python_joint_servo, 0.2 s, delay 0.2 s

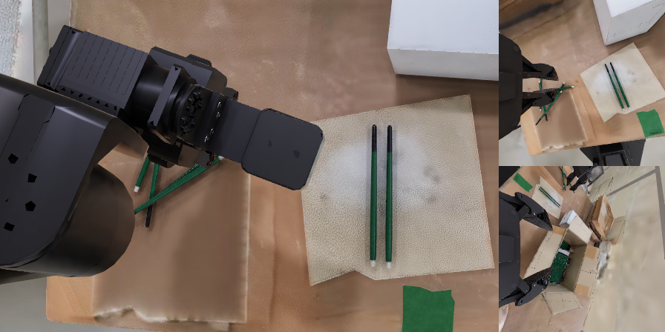R joints 4 -8 -47 -129 33 48 93, 372 -446 242, 74 30 -60, 38 -93 -1, 92. L joints -56 18 -90 -93 -34 59 -82, 407 31 47, 4 8 -100, -93 36 -1, 18. Camera 297 -207 698, 11 30 -95, 3 -95 -30
right.servo_j([0.070, -0.134, -0.814, -2.260, 0.570, 0.837, 1.632])
right.gripper.move(0.092)
left.servo_j([-0.983, 0.306, -1.566, -1.616, -0.598, 1.031, -1.431])
left.gripper.move(0.018)

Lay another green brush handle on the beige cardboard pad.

left.servo_j([-0.982, 0.334, -1.578, -1.655, -0.585, 1.218, -1.447])
